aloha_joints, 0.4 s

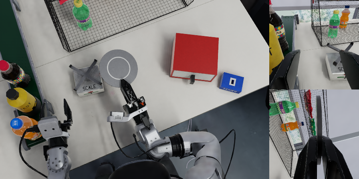R joints -40 -26 71 -26 -47 70 -17, 330 -26 173, 95 21 21, -17 -18 97, 5. L joints -4 22 17 -50 -33 52 9, 316 181 170, 99 -7 -11, -7 -100 0, 54. Camera 78 4 941, 28 -7 -96, -25 -97 0
[-0.063, 0.384, 0.293, -0.879, -0.577, 0.900, 0.155, 0.66, -0.693, -0.462, 1.235, -0.459, -0.829, 1.213, -0.292, 0.07]

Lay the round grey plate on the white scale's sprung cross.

[-0.063, 0.384, 0.293, -0.879, -0.577, 0.900, 0.155, 0.66, -0.807, -0.353, 1.256, -0.217, -0.731, 1.044, -0.271, 0.00]
